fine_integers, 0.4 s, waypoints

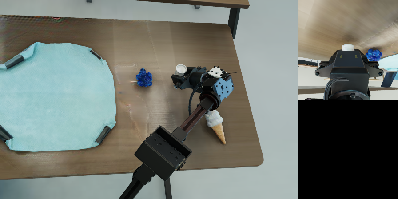R 424 -252 45, 54 41 -73, -62 78 -2, 27. Camera -4 -2 743, 44 -19 -88, -7 -98 18
42377,-25161,4517,-8072,22771,2909,2690

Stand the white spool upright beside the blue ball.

42685,-25226,3290,-7668,22624,3078,1170
